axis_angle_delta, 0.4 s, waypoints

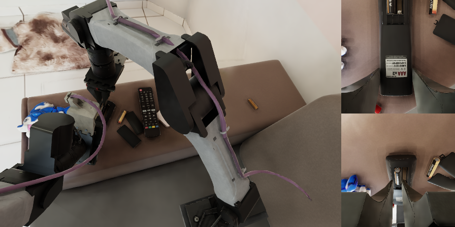R 373 23 49, -2 1 -100, -53 -85 0, 12. L 266 80 19, 62 -37 -69, -52 -86 0, 46. Camera 55 1 586, 38 -26 -89, -29 -95 16

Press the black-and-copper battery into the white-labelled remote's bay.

right position: 0.0 0.0 -0.2; rotation: 0.60 -0.71 0.36 0.2; gripper: 0.3
left position: -0.2 0.0 -0.2; rotation: 0.01 0.94 -0.35 0.8; gripper: 0.0
